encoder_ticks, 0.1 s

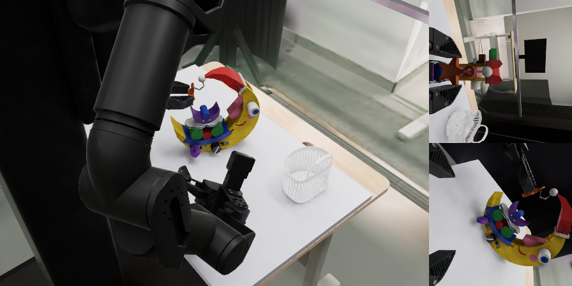R joints 44 -25 7 -91 -17 -14 51, 122 -114 100, 35 86 -37, 74 -50 -46, 108. L joints 21 43 -62 -98 3 -33 45, 204 67 197, 91 -38 -18, -38 -92 0, 46. Camera -320 -720 898, 45 58 -68, 79 -61 0
2548,1769,2128,1013,1849,1885,2629,108,2291,2540,1345,935,2084,1671,2558,46

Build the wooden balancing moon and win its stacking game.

2548,1769,2128,1013,1849,1885,2629,108,2289,2535,1345,937,2089,1673,2553,0
